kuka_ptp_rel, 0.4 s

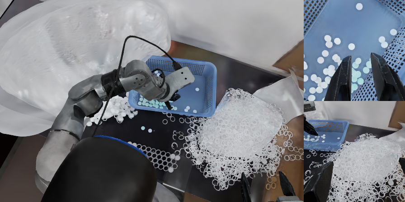R joints 18 -15 -71 -40 21 45 82, 163 -284 180, 89 35 -28, 36 -93 -1, 82. L joints -72 26 -48 13 -93 72 35, 331 -19 71, 36 -34 -87, -67 -74 1, 21. Camera 62 -41 753, 31 11 -94, 35 -94 0

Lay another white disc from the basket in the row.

L: PTP_REL {A1 -2.83, A2 -11.19, A3 0.08, A4 21.56, A5 -3.38, A6 -4.20, A7 9.15}
L: GRIP(21.0)
